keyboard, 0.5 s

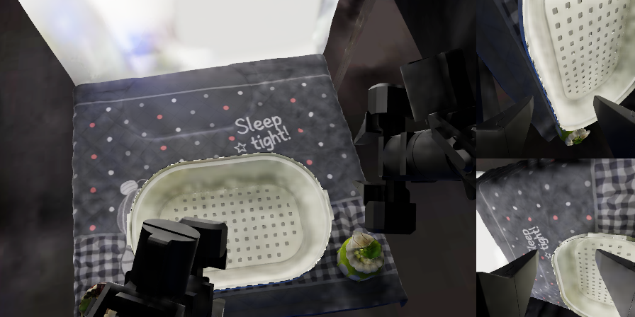R 174 537 271, -29 88 38, -5 38 -92, 52. L -24 593 115, 38 83 41, 9 -47 88, 55. Camera 691, 0 89 46, 100 0 0

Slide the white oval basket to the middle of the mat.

R> x1 L> d11 f53 w12 q1 x9
